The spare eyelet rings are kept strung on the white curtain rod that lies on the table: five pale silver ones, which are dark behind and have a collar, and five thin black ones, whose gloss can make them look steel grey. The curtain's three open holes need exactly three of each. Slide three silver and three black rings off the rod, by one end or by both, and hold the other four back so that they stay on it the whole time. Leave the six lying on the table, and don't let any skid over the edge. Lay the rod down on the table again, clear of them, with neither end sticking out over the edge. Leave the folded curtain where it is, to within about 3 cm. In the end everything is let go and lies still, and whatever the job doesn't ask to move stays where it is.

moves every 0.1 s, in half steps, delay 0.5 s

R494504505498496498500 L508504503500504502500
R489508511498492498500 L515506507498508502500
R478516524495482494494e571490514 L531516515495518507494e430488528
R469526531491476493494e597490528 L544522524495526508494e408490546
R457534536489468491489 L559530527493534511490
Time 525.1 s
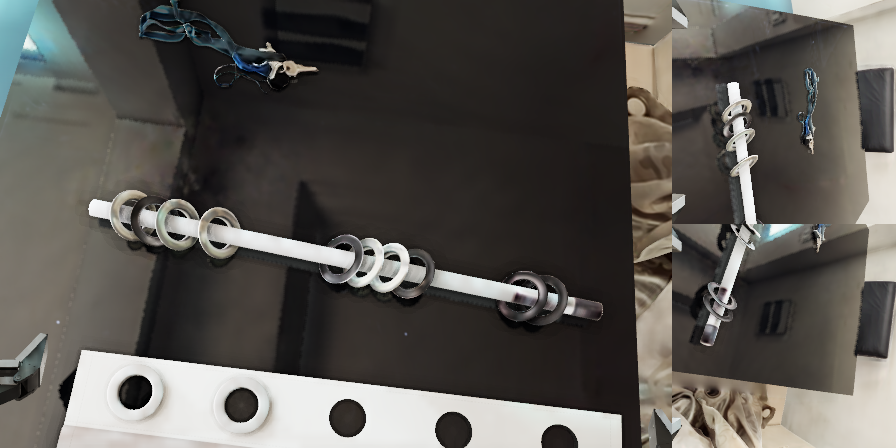C570 R595663268488559580599500515107e574629145 L431664287529559576593501464107e426633163

R454536544489464489492 L565532532493538513493
R452536548489462489489 L568530538493540515491
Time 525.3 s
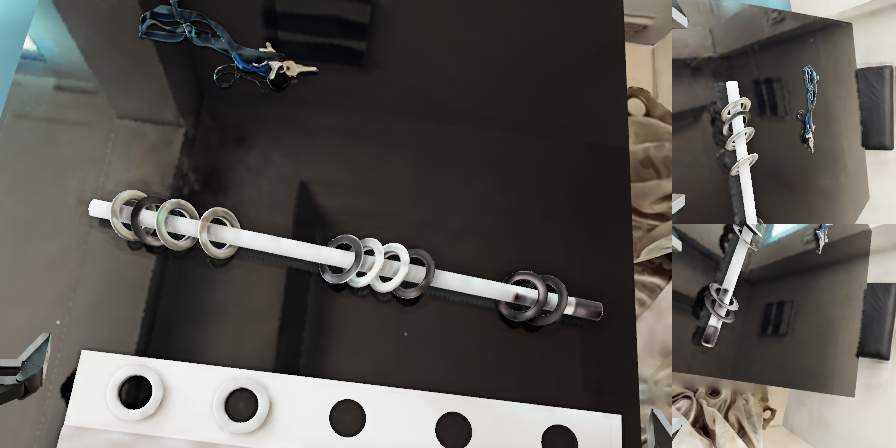C570 R594663268487559579599499517107e576629146 L432664287530559575593501463107e425633164

R450536549489462489493 L567530536493540515494
R452536548487462489489 L570528538493540513491
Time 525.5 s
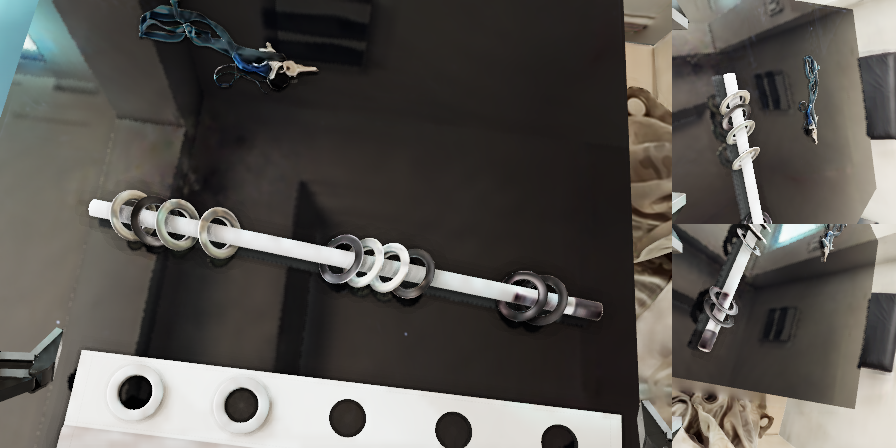C570 R591666272482562576596497526102e586629149 L437666290535562571588503454102e415632169

R452536548487462489493 L567530536493538513493
R454534548489462489489 L567530536493538513490
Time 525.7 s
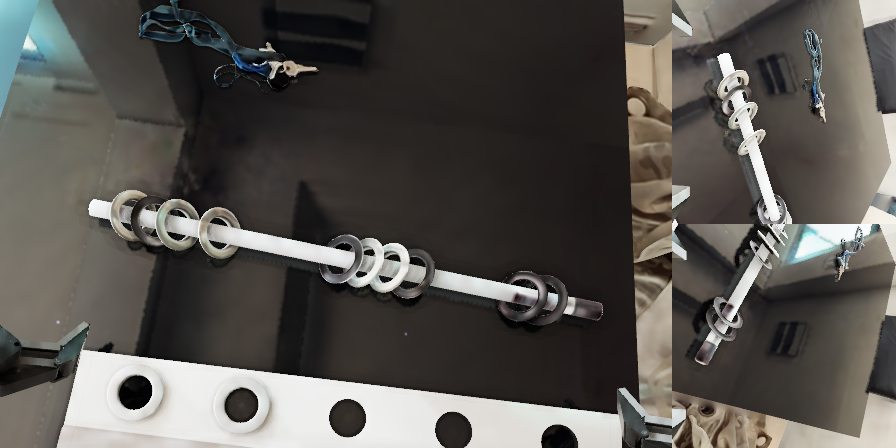C570 R587670276475566571592494538096e597629155 L444670293541565564581506442097e406633178

R452536548489462489493 L567530536493540513493
R454536548489462487489 L566530538493540515491
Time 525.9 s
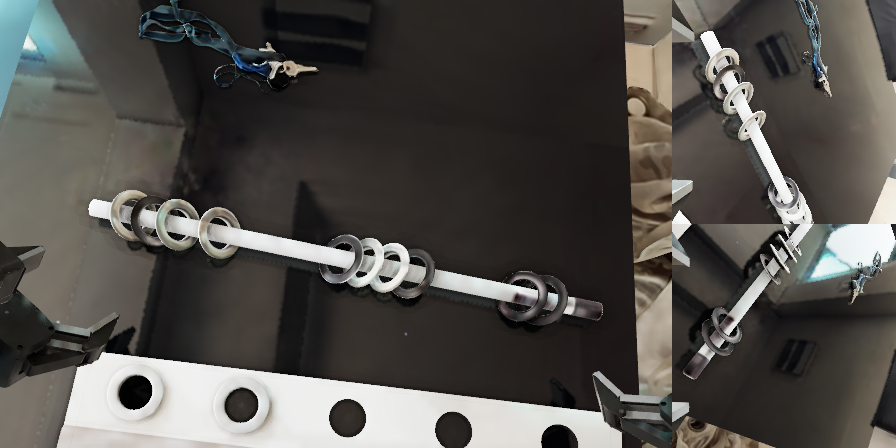C570 R583673280470569566588493547091e604629162 L449672296545568558574507434093e400633186

R456534550489462487493 L566528540495538514494
R456532550489462487489 L566528540495538514490
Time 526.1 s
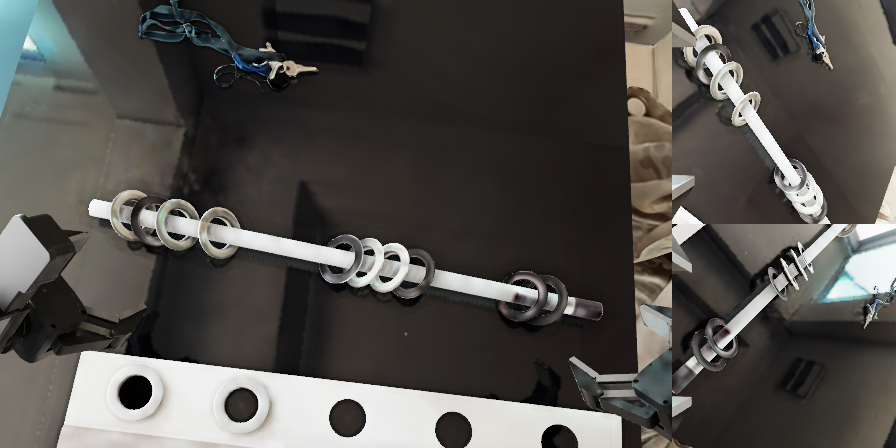C570 R578677284464574558580492559086e613629172 L456676299549572549564509424088e394633199

R456532552489464487493 L566528540493538515493
R456536546491464489492 L568526540493538513490
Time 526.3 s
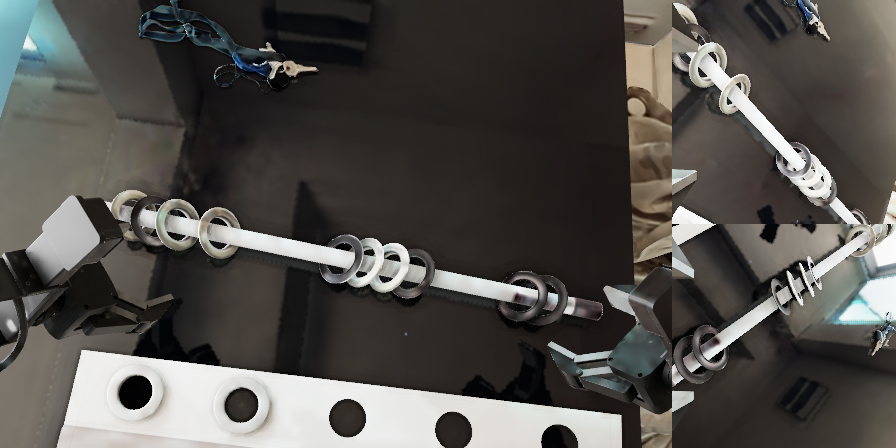C570 R573680289460577549571493570080e620628185 L463679302552576540552509415083e391633212

R457540540491464491495 L570526540495538512494
R468542525491470491500 L561534533495538512493
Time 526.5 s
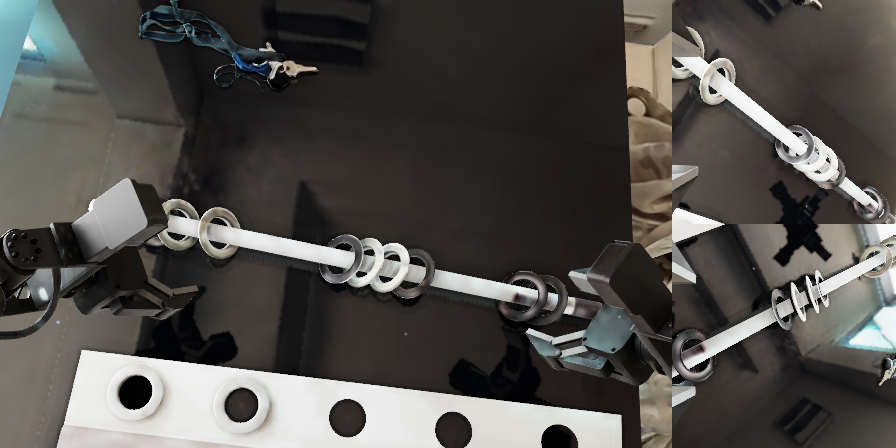C570 R568685293457581540560493579074e623628197 L470682306553579530539508408078e390632226

R473540516491476491500 L556538525495536512495
R483530508493484495500 L540542517495530512500
